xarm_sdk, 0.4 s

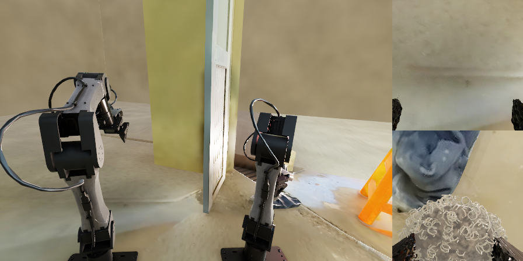R 207 -365 93, -1 1 -100, -92 -40 1, 54. L 274 271 298, 45 0 -89, -1 -100 0, 94. Camera -414 -3 540, 96 -7 -28, -7 -100 3
right.set_servo_cartesian([206.6, -364.9, 92.6, 179.6, 0.7, -66.5])
right.set_gripper_position(486)
left.set_servo_cartesian([273.7, 271.1, 298.5, -179.8, -27.1, -0.9])
left.set_gripper_position(850)

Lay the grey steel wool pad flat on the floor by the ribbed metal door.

right.set_servo_cartesian([247.5, -307.6, 90.9, 179.6, 0.8, -82.9])
right.set_gripper_position(342)
left.set_servo_cartesian([273.6, 271.1, 298.5, -179.8, -27.0, -0.9])
